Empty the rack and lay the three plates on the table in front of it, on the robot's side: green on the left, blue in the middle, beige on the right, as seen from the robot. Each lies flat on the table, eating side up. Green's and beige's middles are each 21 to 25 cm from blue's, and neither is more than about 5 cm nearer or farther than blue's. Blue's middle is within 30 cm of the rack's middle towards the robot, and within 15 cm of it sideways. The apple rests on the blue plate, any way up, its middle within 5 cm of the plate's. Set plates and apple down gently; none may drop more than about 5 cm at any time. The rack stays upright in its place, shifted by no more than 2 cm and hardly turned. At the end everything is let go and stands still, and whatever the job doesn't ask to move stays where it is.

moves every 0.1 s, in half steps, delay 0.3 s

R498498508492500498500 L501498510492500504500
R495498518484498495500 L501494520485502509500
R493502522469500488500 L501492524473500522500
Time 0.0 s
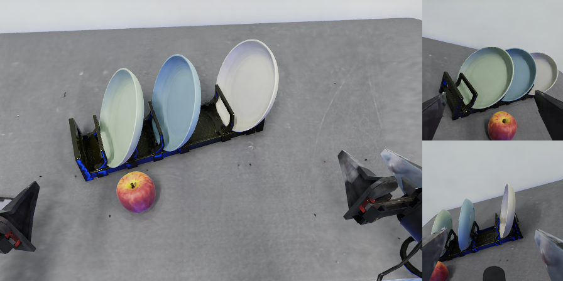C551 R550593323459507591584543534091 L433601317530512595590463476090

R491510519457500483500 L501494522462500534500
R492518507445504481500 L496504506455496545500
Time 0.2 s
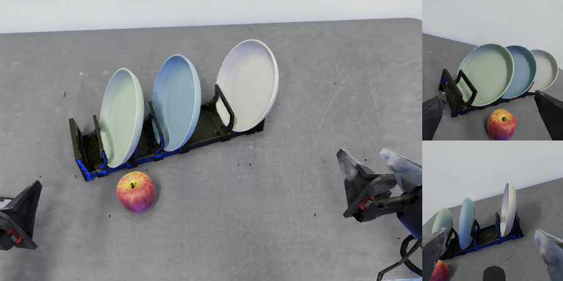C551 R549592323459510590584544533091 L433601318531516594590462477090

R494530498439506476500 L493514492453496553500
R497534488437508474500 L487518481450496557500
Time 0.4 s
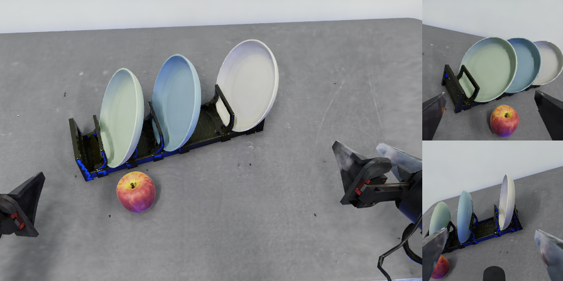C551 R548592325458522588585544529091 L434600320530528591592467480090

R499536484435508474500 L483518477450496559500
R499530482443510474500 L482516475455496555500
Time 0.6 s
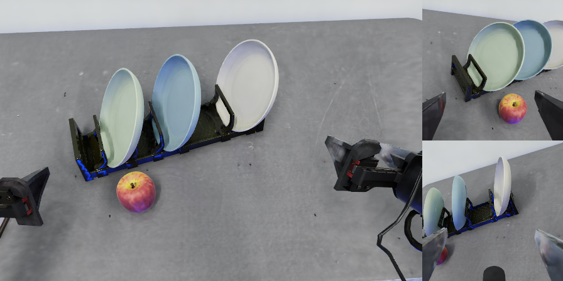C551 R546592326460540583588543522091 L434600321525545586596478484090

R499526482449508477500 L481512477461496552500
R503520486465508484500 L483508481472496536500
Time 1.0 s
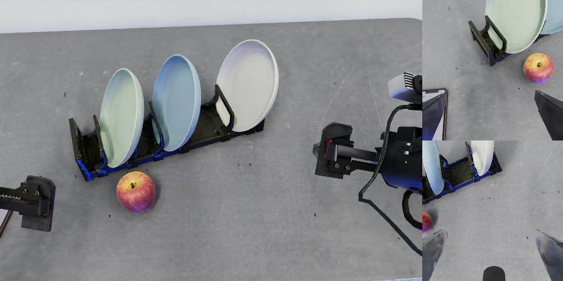C551 R544596324472573562594533504091 L434602317503574567599509486090

R504504500496504496500 L494500498
R504502502 L496498498
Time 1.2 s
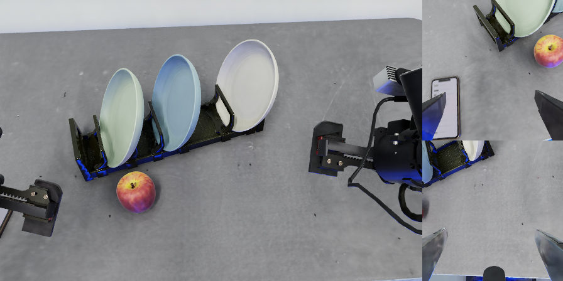C551 R544598323476580554596529500091 L433603316494579561597519485090

R504502502 L498496500
R504502502 L498496500
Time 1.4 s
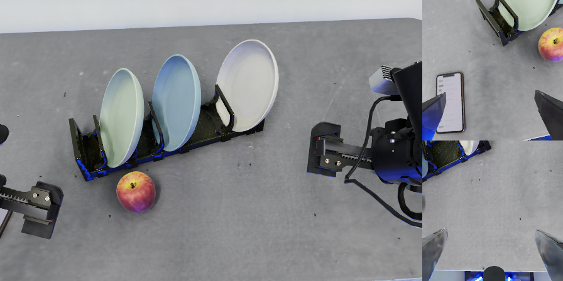C551 R544598323477582552596527498091 L432603315491581558596522485090

R504502502
hold
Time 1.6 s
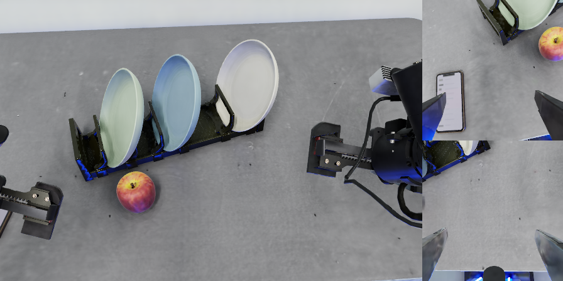C551 R544598323478582552596527498091 L432603315491581558596522485090

hold
hold
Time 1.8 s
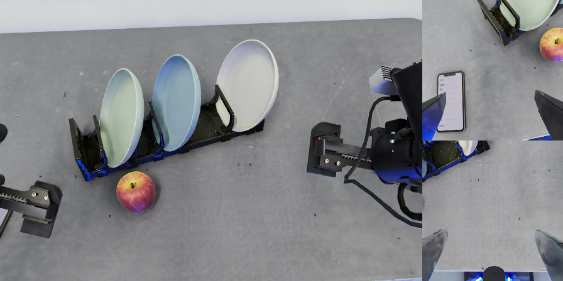C551 R544598323478582552596527498091 L432603315490581558596522486090

hold
R493502518498502494492 L515504517500504494489
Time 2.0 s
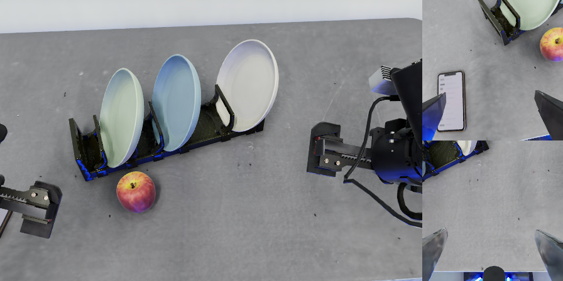C551 R545599323479583552596527497091 L432603315490581558596522486090

R488504535499506490492 L528506532503508488489
R476508571501512480476 L560512564503518476468
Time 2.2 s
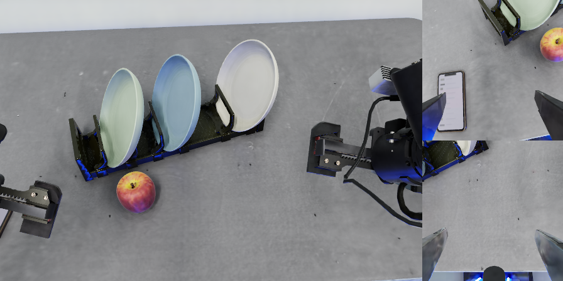C551 R545599323479583552596526497091 L432603315490581558596522486090

R466508596504518472480 L583518585504526466473
R459512618506524464466 L600520604507532458463
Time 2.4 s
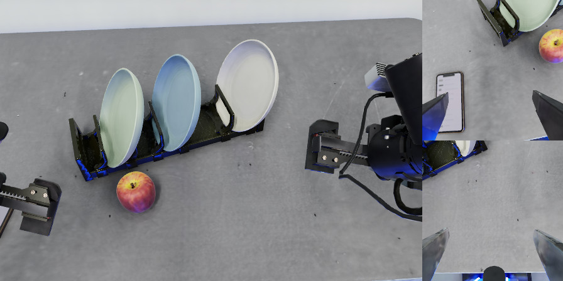C551 R544599325482584552597524496086 L433603317492581558597520485083

R456514624508528460475 L607518611511534455475
R456518626513530459478 L600518604511534457488
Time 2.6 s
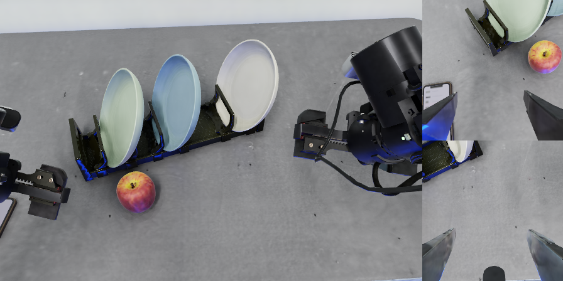C551 R541600332490585551598516492070 L438605323501581559597513481061

R460522624515528459489 L590516596510532461500
R469524608514526463494 L564514566510522475500
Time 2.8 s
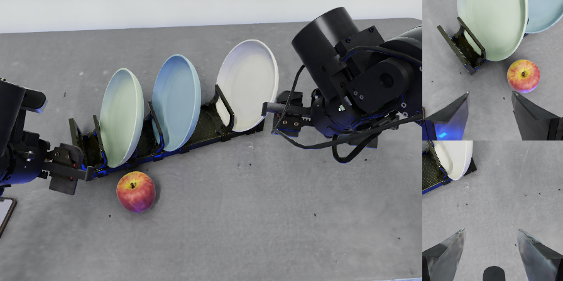C551 R536602344505585553599504485047 L447608333517579559596500473037

R474524593512522465500 L543508543509514485500
R492522560507516476500 L521502521506508494500
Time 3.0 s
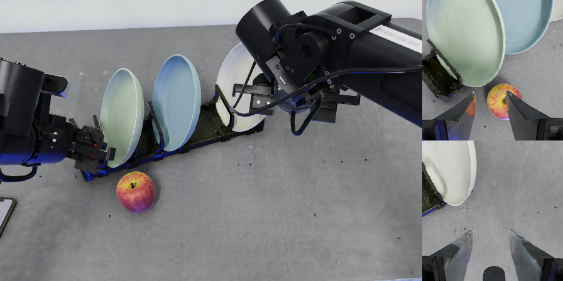C551 R530604357520581555597492476034 L456611343532575557592488464031

R506524532503508486500 L511500509502506498500
R509512513502504494500 L506498502
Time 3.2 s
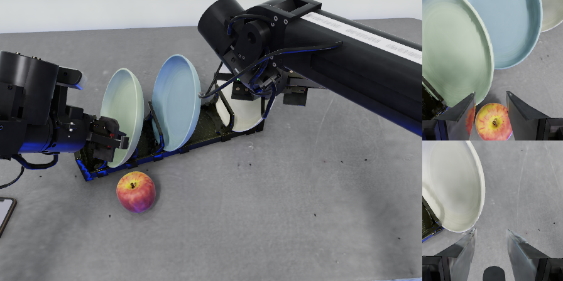C551 R527606368534575556593482468031 L461613348541571557589482459031

R506504506 L506498500
R502504502 L506500500
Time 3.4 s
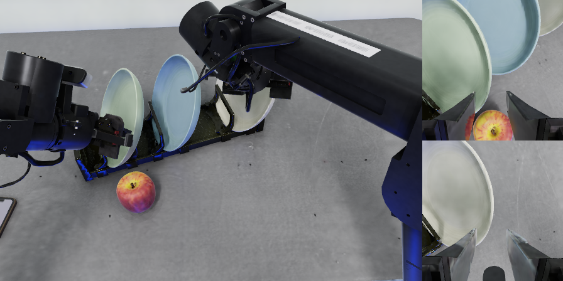C551 R525609373540572556591477464031 L462613350542570557589481458031

R502504500 L506502500
R502504500 L504500500
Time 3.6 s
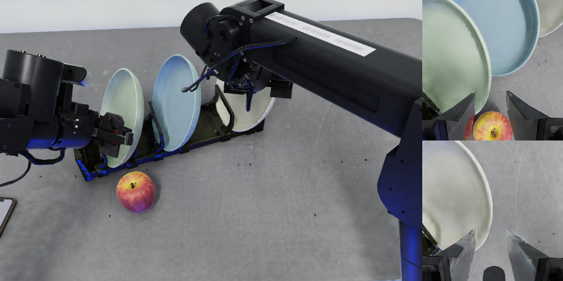C551 R526610374542571557590477463031 L463613350542570557589481457031

R502504500
hold
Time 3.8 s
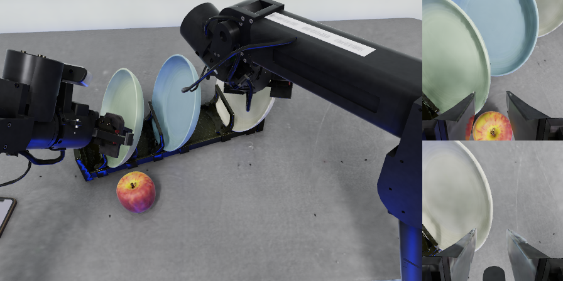C551 R526610374542571557590477463031 L463613350543570557588481457031

hold
hold
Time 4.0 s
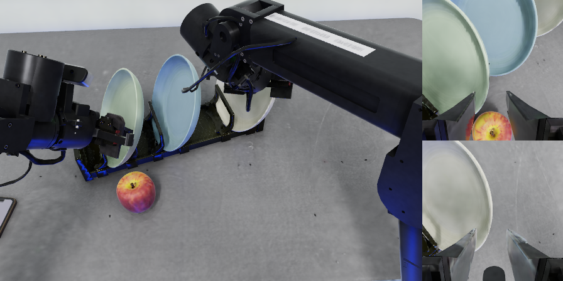C551 R526610374542571557590476463031 L463613350543570557588481456031

hold
hold
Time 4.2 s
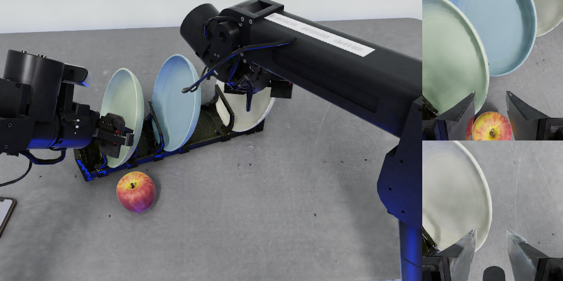C551 R526610374542571557590476463031 L463613350544570557588481456031

hold
R505508512500500500495 L505506512500500498495
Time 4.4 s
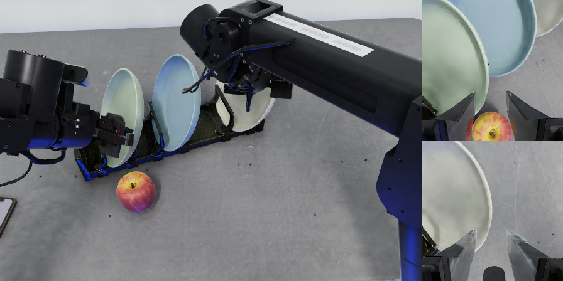C551 R526610374543571557590476463031 L463613350544570557588481456031

R511516525500500498495 L509512525500500498495
R520528537500500498492 L514520533500500498492
R524532540500498498494 L518522537502498498494
R518528533500498500495 L516520531502498500495
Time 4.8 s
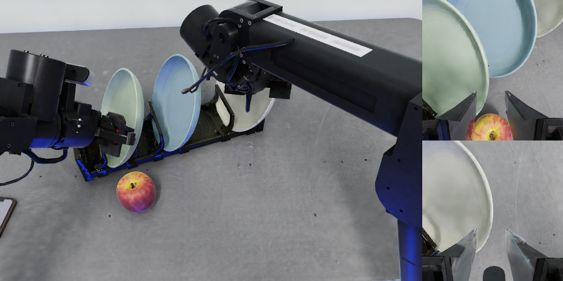C551 R527611376543570557589476462028 L464614352544570557587480456028

R511522525 L513516523
R501514512500498502494 L505508514500498500494
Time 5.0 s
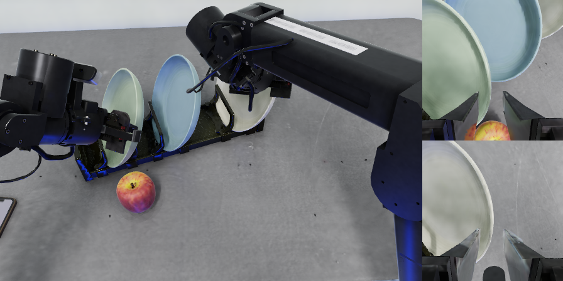C551 R529614379544570556589475462023 L465616355544570556587480456023

R500508506500498504495 L500504506500498500494
R498502504498498504483 L500500502500498500483
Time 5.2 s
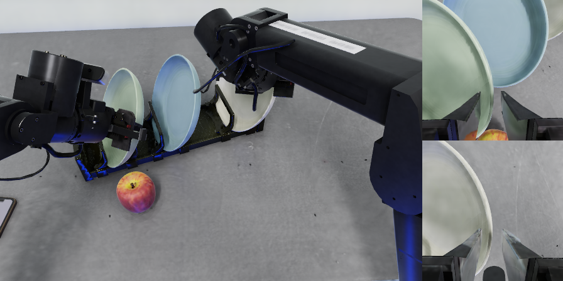C551 R531616382544569557589474462020 L467618357544569557587481455020

R498500502498498502485 L500500502500498500486
R500500502500498502495
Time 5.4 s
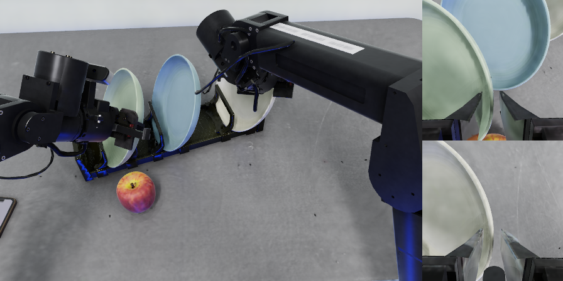C551 R531618383544569557589474462016 L467619358544569557587481455016

R502500502500500502495 L496502502
R502500500500500500495
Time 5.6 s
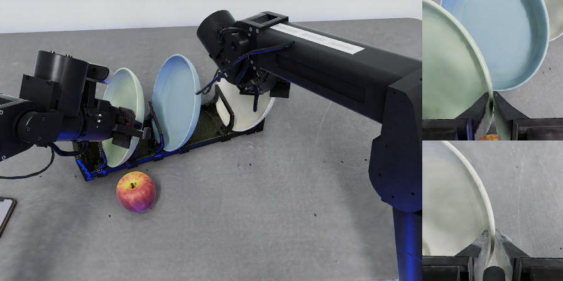C551 R531618383544570557589475463006 L468619358545569557587480455004

hold
hold
